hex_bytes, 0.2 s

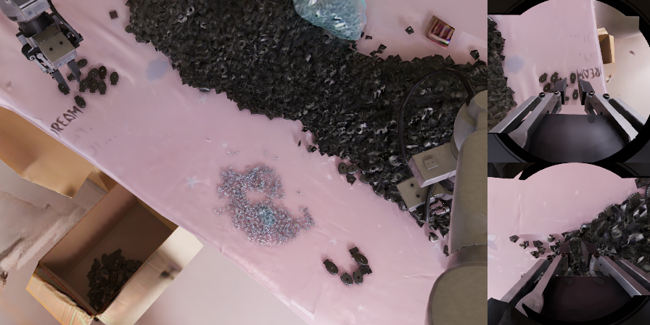R 330 922 339, 0 100 0, -33 0 95, 22. L -333 877 580, 17 97 -19, -76 1 -65, 23. Camera 953, 0 91 42, 100 0 0

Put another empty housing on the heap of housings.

8027F87F48007F47F3A26800800800800800800C32
